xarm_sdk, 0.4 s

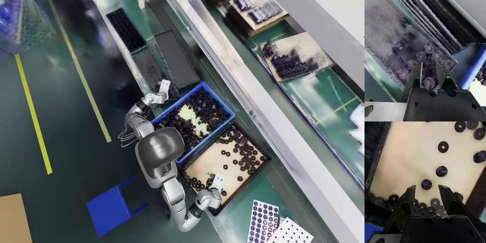R 190 -229 48, 33 25 -91, 60 -80 -1, 46. L 204 375 52, 44 44 -79, 71 -70 1, 27. Camera 79 -69 984, 12 24 -96, 88 -47 0
right.set_servo_cartesian([189.9, -229.1, 47.7, -179.6, -24.5, 36.4])
right.set_gripper_position(482)
left.set_servo_cartesian([203.7, 375.3, 52.2, 179.5, -38.2, 45.9])
left.set_gripper_position(277)

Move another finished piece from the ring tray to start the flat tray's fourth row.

right.set_servo_cartesian([189.7, -229.5, 37.4, -179.6, -22.6, 36.4])
right.set_gripper_position(479)
left.set_servo_cartesian([203.4, 375.9, 49.9, 179.8, -38.3, 45.9])
left.set_gripper_position(124)
